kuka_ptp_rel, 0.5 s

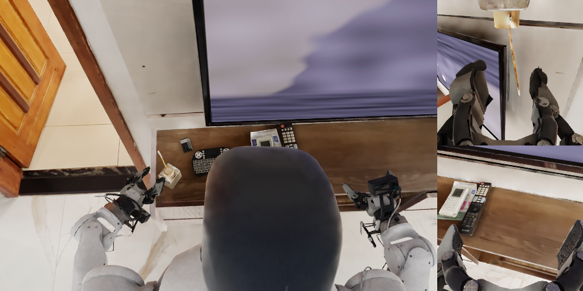R joints -118 -80 124 -125 -61 -35 21, 360 -352 197, 93 25 -25, 27 -96 3, 120. L joints 108 -71 -102 -102 -102 44 -6, 383 254 133, 78 -60 -20, 61 79 0, 50. Camera -15 34 1248, 41 2 -91, 1 -100 -2

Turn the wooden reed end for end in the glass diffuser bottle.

L: PTP_REL {A1 -5.70, A2 3.49, A3 5.10, A4 2.34, A5 -11.75, A6 -2.85, A7 12.30}
L: GRIP(39.9)
